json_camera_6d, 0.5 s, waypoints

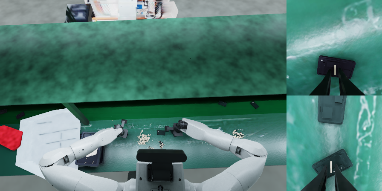R 258 302 1379, -13 46 88, 2 -88 47, 14. L -167 313 1382, 6 33 94, 97 21 -14, 14. Camera 1387, -2 -47 -88
{"right": {"position": [0.258, 0.302, 1.379], "rotation": [-0.992, -0.074, -0.105, 0.016, -0.884, 0.468], "gripper": 0.014}, "left": {"position": [-0.167, 0.313, 1.382], "rotation": [0.245, -0.918, 0.311, 0.968, 0.211, -0.137], "gripper": 0.014}}

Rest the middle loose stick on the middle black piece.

{"right": {"position": [0.178, 0.260, 1.368], "rotation": [-0.983, 0.055, -0.176, -0.132, -0.875, 0.467], "gripper": 0.031}, "left": {"position": [-0.170, 0.308, 1.352], "rotation": [0.241, -0.941, 0.239, 0.967, 0.211, -0.142], "gripper": 0.055}}
